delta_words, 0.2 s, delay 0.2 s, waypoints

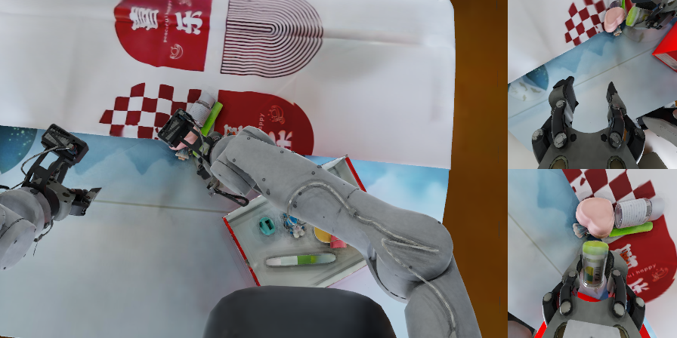R -90 1243 271, -32 92 24, 61 0 80, 43. L -308 1096 187, 25 87 43, 86 0 -50, 54. Camera 1287, 0 98 19, 100 0 0

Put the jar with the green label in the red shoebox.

R right 1 up 41 away 3 cw 1 tipleft 1 close 43 L right 0 tipaway 0 open 1
